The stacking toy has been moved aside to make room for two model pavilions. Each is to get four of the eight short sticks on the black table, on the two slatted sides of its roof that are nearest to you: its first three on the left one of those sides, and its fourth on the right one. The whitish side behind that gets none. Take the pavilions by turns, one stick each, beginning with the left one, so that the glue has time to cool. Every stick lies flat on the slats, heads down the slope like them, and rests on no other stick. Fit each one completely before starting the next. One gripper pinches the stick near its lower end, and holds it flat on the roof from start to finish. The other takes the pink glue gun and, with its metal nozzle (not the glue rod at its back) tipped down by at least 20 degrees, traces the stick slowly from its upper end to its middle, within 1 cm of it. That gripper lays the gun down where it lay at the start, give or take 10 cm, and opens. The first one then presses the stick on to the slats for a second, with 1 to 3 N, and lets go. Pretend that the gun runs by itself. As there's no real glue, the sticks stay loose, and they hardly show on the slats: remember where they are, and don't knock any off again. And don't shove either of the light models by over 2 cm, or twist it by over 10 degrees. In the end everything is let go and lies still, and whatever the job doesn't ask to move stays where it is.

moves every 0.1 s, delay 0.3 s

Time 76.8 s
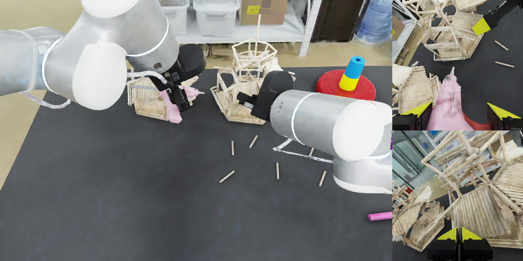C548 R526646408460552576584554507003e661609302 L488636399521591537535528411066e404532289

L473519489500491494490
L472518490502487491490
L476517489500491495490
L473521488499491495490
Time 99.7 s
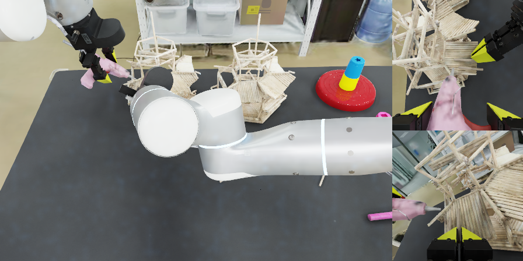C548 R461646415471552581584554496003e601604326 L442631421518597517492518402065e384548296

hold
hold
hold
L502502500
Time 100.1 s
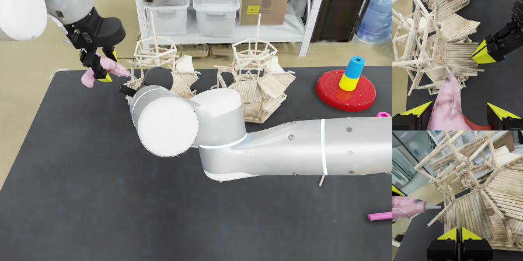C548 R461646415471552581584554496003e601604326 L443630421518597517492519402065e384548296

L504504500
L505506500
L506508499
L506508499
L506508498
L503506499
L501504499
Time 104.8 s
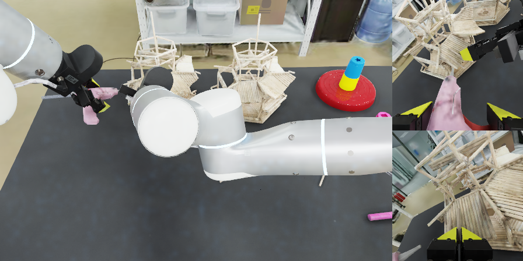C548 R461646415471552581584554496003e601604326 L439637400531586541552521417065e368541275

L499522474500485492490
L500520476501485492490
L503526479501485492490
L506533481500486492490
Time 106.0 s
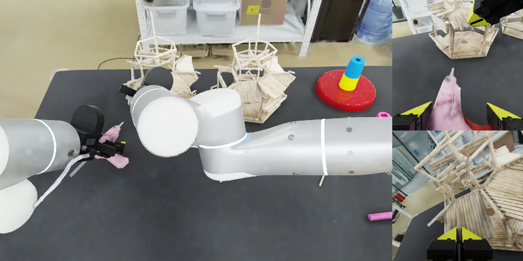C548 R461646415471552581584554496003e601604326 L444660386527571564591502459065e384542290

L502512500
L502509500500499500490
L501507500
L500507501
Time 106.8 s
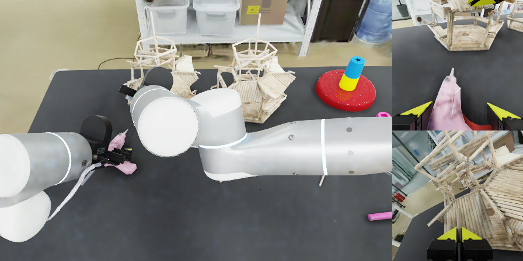C548 R461646415471552581584554496003e601604326 L446668386525571566593501464065e395545299

L499501501500499500521
L499501500500499500518
hold
hold
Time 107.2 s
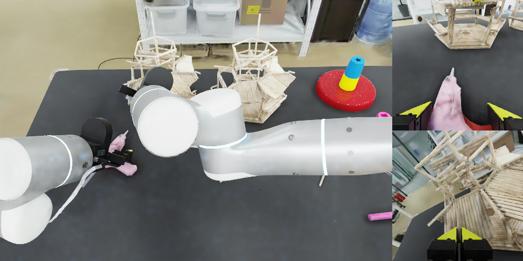C548 R461646415471552581584554496003e601604326 L446670386525571566593500465075e396547300

hold
hold
hold
hold
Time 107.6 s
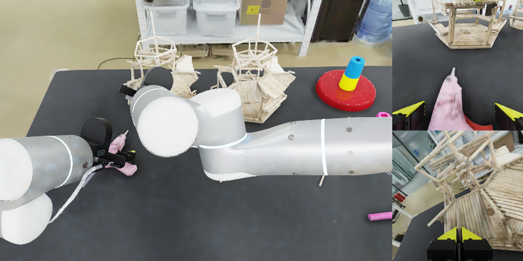C548 R461646415471552581584554496003e601604326 L446670386525570567594500465085e396547300

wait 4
R500501500499499501500
R500501500498499501500
R501501501497499500500
R500499501497498500500
R500499501496497501500
R501499501496497501500
R502499502496498501500
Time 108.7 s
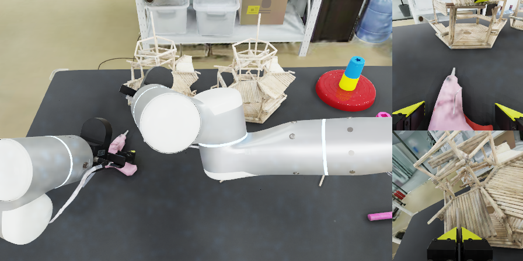C548 R460646414470554579584554496003e602605326 L446670386525570567594500465085e396547300

R502499502496498501500
R502498502496498501500
R502498502497498501500
R502498502497498501500
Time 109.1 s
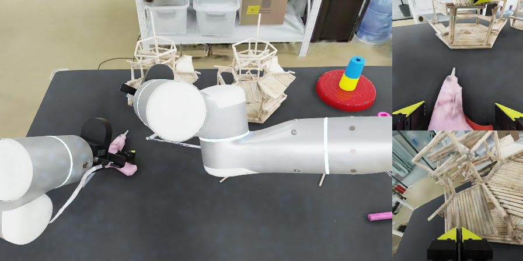C548 R460647414466558574584554496003e602605326 L446670386525570567594500465085e396547300

R502499502496498500500
R501499502496498500500
R501498502496498501500
R501498502496498501500
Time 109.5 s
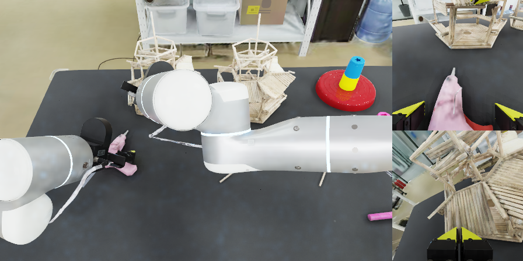C548 R460647413464561570584554497003e603605326 L446670386525570567594500465085e396547300

R501499502496498501500
R501499502497498501500
R501499501497498501500
R501499501496498501500
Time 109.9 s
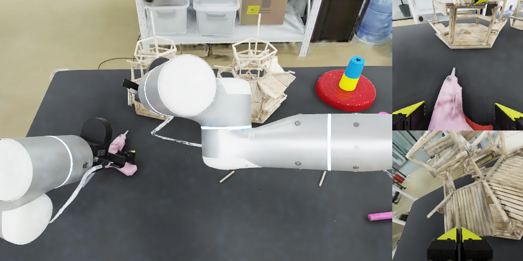C548 R460647414462565565584554496003e603605326 L446670386525570567594500465085e396547300

R501499501496498501500
hold
hold
hold
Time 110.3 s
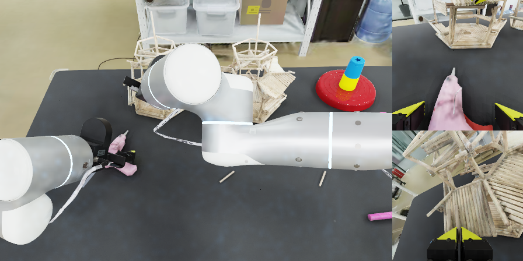C548 R460647414459568561584554496003e603605326 L446670386525570567594500465085e396547300

hold
R499499500499500500514
R499499500500500500507
R499499500
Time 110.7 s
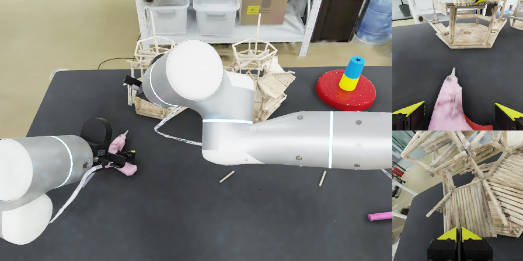C548 R461647414459569560584554496003e603605326 L446670386525570567594500465085e396547300

R499500500
R501496496
R504491491
R506491477
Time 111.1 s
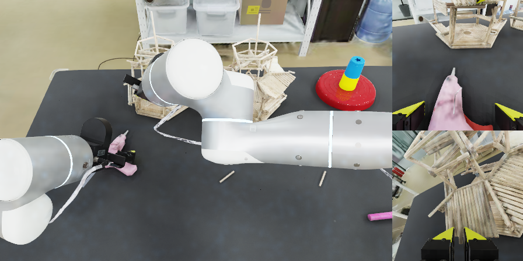C548 R460646414459569560584554496011e603605326 L446670386525570567594500465085e396547300

R508492467500499499500
R505495474
R515500481501499496513
R528505485502501493513
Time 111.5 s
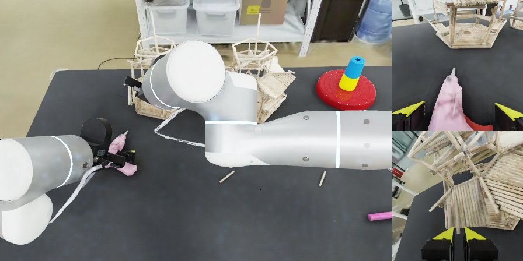C548 R462645409460569560584554495010e607603326 L446670386525570567594500465085e396547300

R534507484502500492508
R535508485502500491500
R537509487503500490500
R537509487503500490500
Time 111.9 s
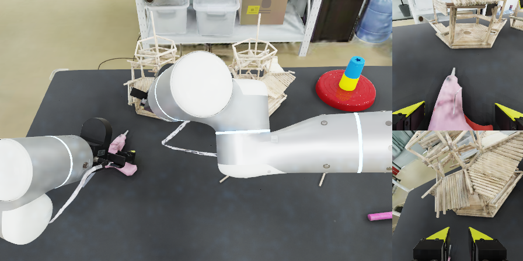C548 R469646401464571561588548496022e614599325 L446670386525570567594500465085e396547300

R524506492502500494500
R524506492502500494500
R530508490502500492500
R536510488502500490500
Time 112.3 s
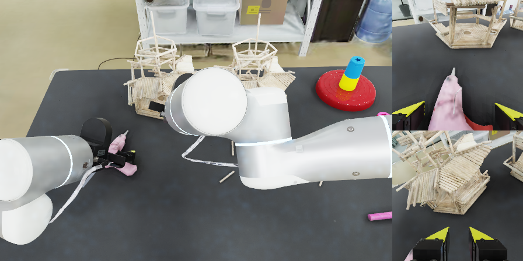C548 R482650397473572564593537497022e622594322 L446670386525570567594500465085e396547300

R523506492501500494500
R523506492501500494500
R530508490502500492500
R536510488503500490500
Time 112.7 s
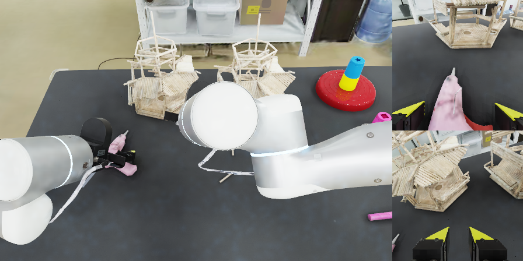C548 R492653394481573565596528497022e628591320 L446670386525570567594500465085e396547300

R524506492502500494500
R523506492501500494500
R530508491502501492500
R534509488502501491500
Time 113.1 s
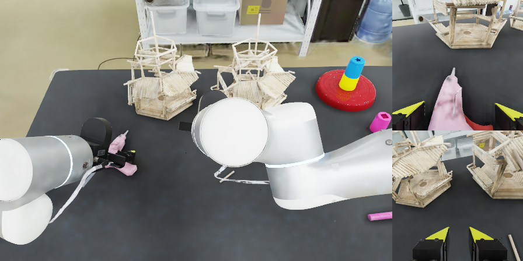C548 R503656390489573568598518497022e634587318 L446670386525570567594500465085e396547300

R523507491501500494500
R518508493501500495500
R516510495501500495500
R515512494500500496500
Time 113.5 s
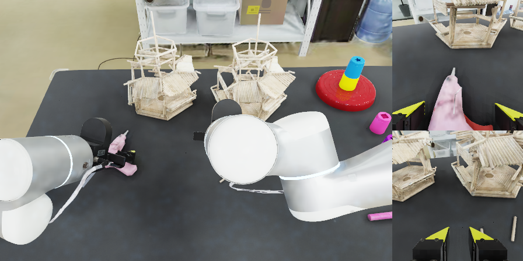C548 R513659387496572569600508497022e638585315 L446670386525570567594500465085e396547300

R513510496500500497500
R511507497501500497500
R509505497
R505506498
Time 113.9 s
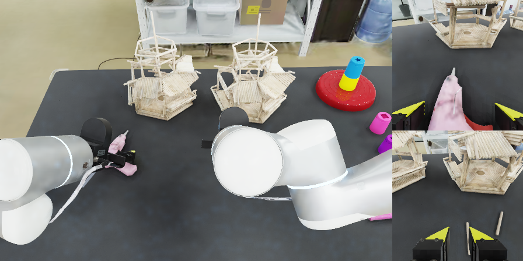C548 R518663386500571570600503497022e640584314 L446670386525570567594500465085e396547300

R503506499
R502507499
R501507499
R501507499
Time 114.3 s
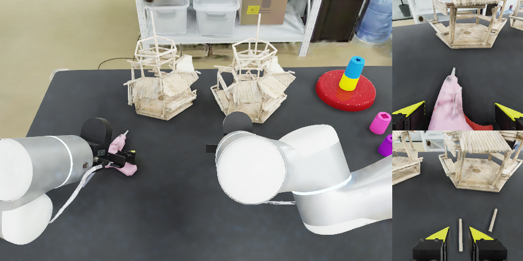C548 R521665385502571571600501497022e641584313 L446670386525570567594500465085e396547300

R501505499
R501503499
hold
Re497496501
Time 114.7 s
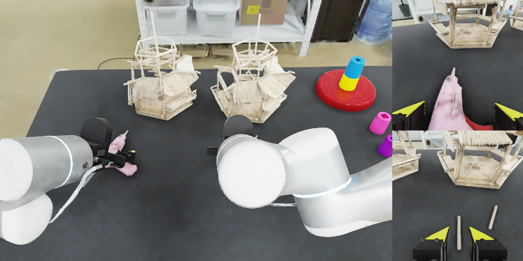C548 R522667385502571571600501497022e641585313 L446670386525570567594500465085e396547300

Re497496501
hold
hold
hold
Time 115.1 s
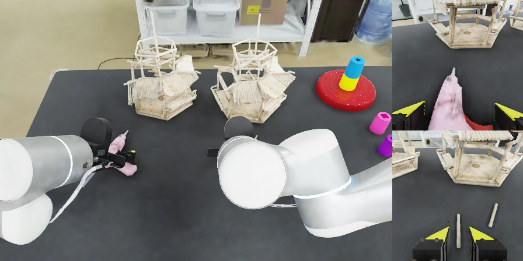C548 R522668385502571570600501497022e641585313 L446670386525570567594500465085e396547300

hold
hold
hold
hold
R500503500500500499495
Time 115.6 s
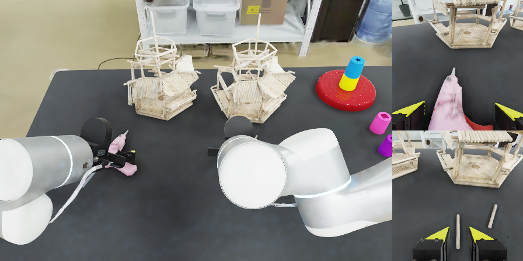C548 R522668385502571571600501497022e641584313 L446670386525570567594500465085e396547300

R499505499500500499495
R499507499500500500495
R499506499500499500495
R500506499
R501506500
R500506500
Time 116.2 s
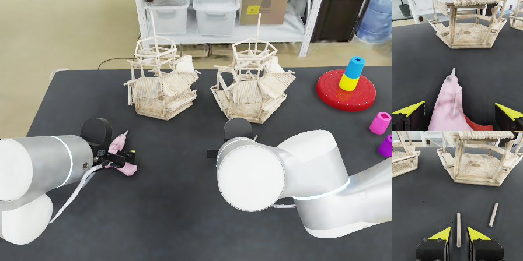C548 R522669384502571571600500497017e641584314 L446670386525570567594500465085e396547300

R500505500
R500504500500500500495
R500503501500500500495
R500502501500501500495
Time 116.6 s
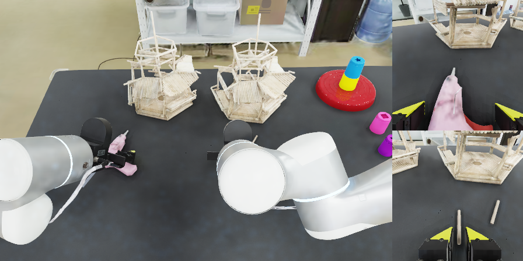C548 R522670384502571571600500498014e641585314 L446670386525570567594500465085e396547300

R500501501500501500495
R500501500499500500495
R499501499499500500495
R499501499
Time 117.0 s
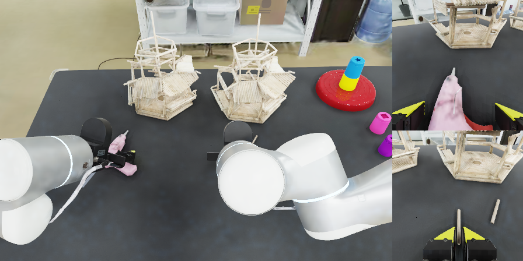C548 R522671384502570571600500497006e641585314 L446670386525570567594500465085e396547300

hold
hold
R500501500500500500508
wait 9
R501493501
R502485502500500501500
R505470508502499507500
R507458514503498512500
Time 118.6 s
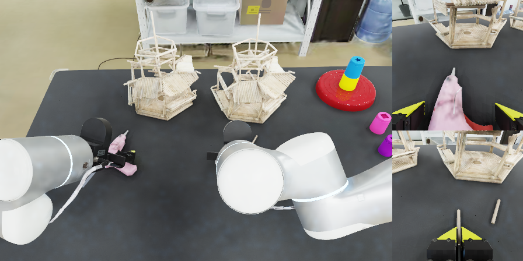C548 R522671384502571571600500497003e641585314 L446670386525570567594500465085e396547300

R516458520504499515500
R519461523505500517500
R522466524504501518500
R522467525504500518500
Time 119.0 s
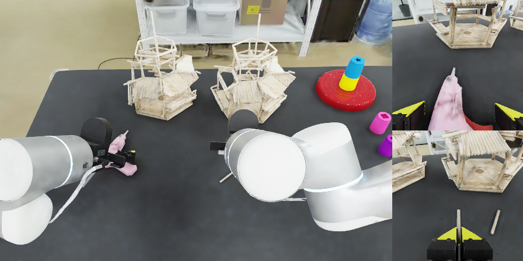C548 R521661386491570571599512501003e647584310 L446670386525570567594500465085e396547300

R521469527504500518500
R521473530504501517500
R518485530503502512500
R512495526501501507500
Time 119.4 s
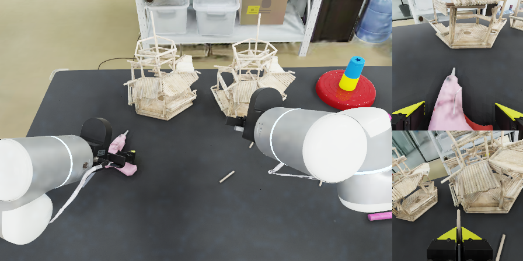C548 R525648392472561574593537505003e659588302 L446670386525570567594500465085e396547300

R506499520501500505500
R504498517501500504500
R503499513501501503500
R502498511
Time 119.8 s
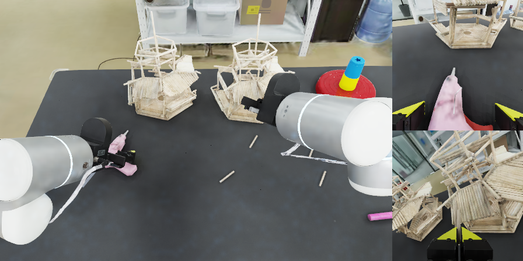C548 R529643401463554575586550506003e664596299 L446670386525570567594500465085e396547300

R500499508
R501499508
R500499507501500501500
R500499507e499510501
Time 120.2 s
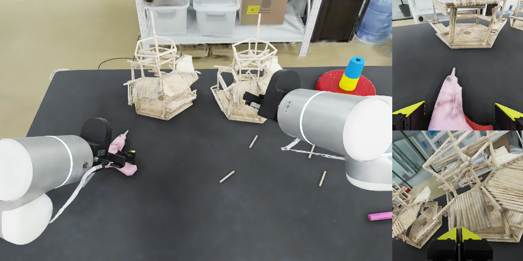C548 R530644406461553576584553506003e663599300 L446670386525570567594500465085e396547300

R501499506
R501498504
R501497502
R500496501
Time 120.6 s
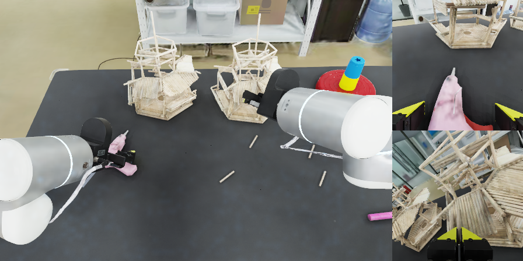C548 R530645408461552576584554506003e663602301 L446670386525570567594500465085e396547300

R501496501
R501497501
R501498501
hold
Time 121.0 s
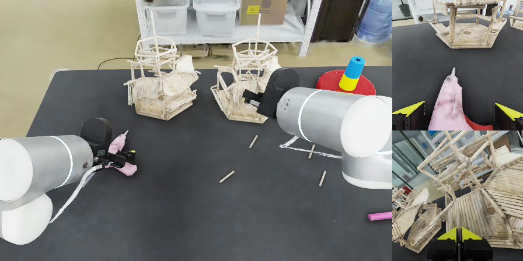C548 R530645408461552576584554506003e663603301 L446670386525570567594500465085e396547300

hold
R501502501 L500500500500500500460
R501504502 L500500500500500500460
R501505502 L500500500500500500460
R499505501 L500500500500500500460
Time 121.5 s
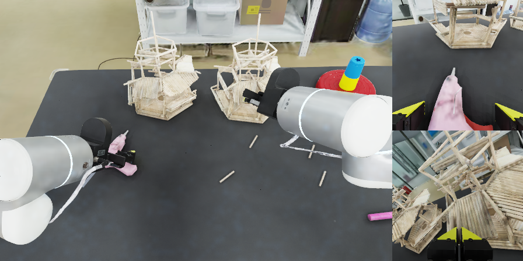C548 R530644408461552576584554506003e663603301 L446670386525570567594500465078e396547300

R499505500 L500500500500500500460
R499505499 L500500500500500500460
R499504499 L503493500499503502490
R499503499 L507486500499505503490
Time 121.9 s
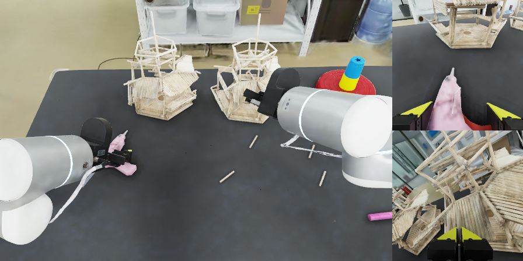C548 R530645409461551576584554507003e663603301 L446670386525570567594500465065e396546300

R499503499 L514474503499508504490
R499503500 L519465505499511506490
R499502500 L517465508501508503490
Re501507499 L520465510501508503490
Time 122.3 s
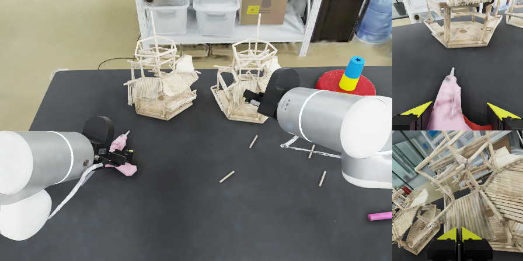C548 R530645409461551576584554507003e663604301 L447669385525574563592503460065e394544297

Re501507499 L524471508499511506490
R500502499 L524469510500510504490
L528470513500510504490
L530474513499512506490
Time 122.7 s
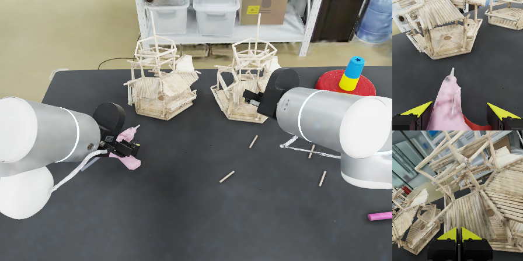C548 R530646409461551576584554507003e662605301 L454660386527578556585509447065e388539290

L528476513500510504490
L529475514501510504490
L530478514499512506490
L528479514500510505490
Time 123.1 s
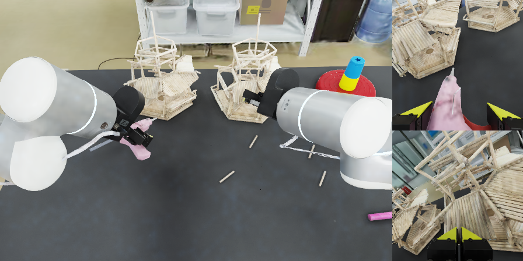C548 R530646409461551576584554507003e663605301 L464653389528582549574514434065e387538287

L531477514500510505490
L532480512498513507490
L530479513500510505490
L531478515500510504490
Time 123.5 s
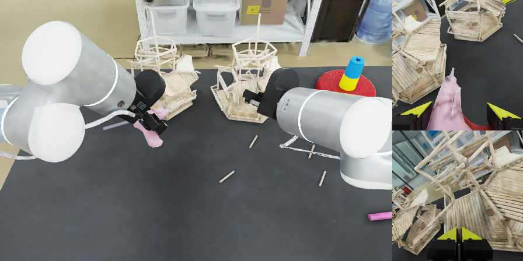C548 R530646409461551576584554507003e663605301 L474647392528586543562518423065e390537288

L532481513499513507490
L529481514500510505490
L532478514500510505490
L532480513498512506490
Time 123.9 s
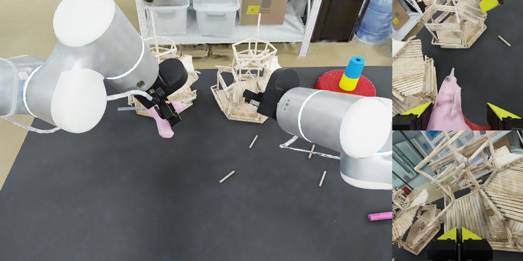C548 R530646409461551576584554507003e663605301 L484642395526590535546520414065e395537291

Re501507499 L529480513499510505490
Re501507499 L531480516500510505490
L530483517499511506490
L527485517500508504490
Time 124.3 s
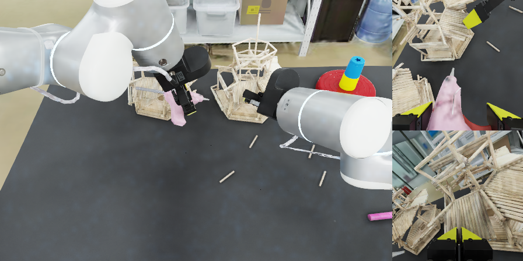C548 R530646409461551576584554507003e663605301 L494636399523593528530520407065e403538295

L522488519500506503490
L516494518499506503490
L514495518500504502490
L512495515500503501490
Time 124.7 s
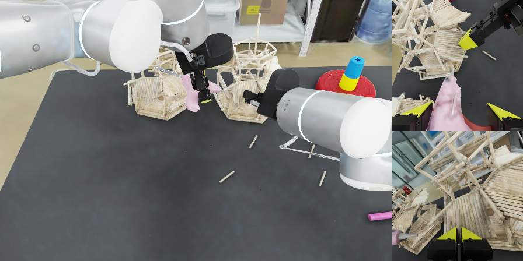C548 R530646409461551576584554507003e663607301 L504632403519596523515520403065e412540299

L510496512500503501490
L507496509
L505497507501501501490
L504498506
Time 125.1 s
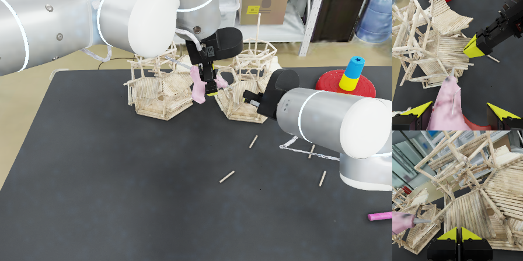C548 R530646409461551576584554507003e663607301 L508631409516597520508519402065e418543303

L504498507500501501490
L502499507
L503498507500501500490
L503498507500502500490
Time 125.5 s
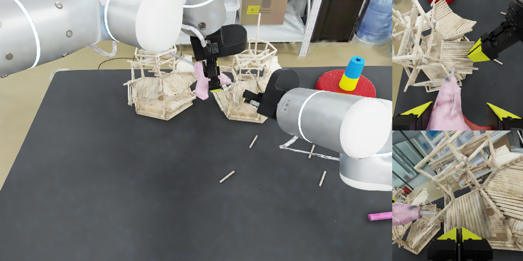C548 R530646409461551576584554507003e663607301 L510631411516597520506519402065e421544304

L502499505
L501499504
L500499502
L500498501
